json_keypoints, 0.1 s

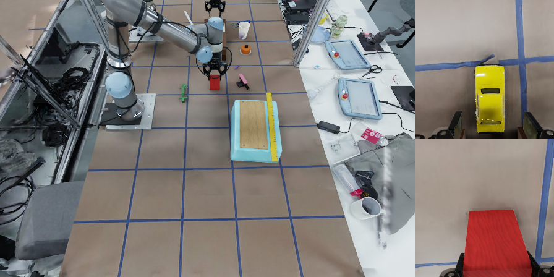R 476 -183 65, -1 -26 -97, 100 -2 0, 63. L 493 426 80, 0 0 -100, 100 -7 0, 70. Camera 434 -1117 997, 0 49 -87, 100 -1 -1
{"right": {"points": [476.6, -152.4, 181.2, 434.5, -182.2, 65.2, 517.4, -184.2, 65.3]}, "left": {"points": [493.6, 425.4, 199.8, 538.2, 422.7, 79.7, 448.7, 428.7, 79.9]}}

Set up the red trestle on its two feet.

{"right": {"points": [476.6, -152.4, 181.2, 422.5, -181.9, 65.2, 529.6, -184.5, 65.3]}, "left": {"points": [493.7, 425.3, 199.9, 538.4, 422.8, 79.8, 448.6, 428.7, 80.0]}}
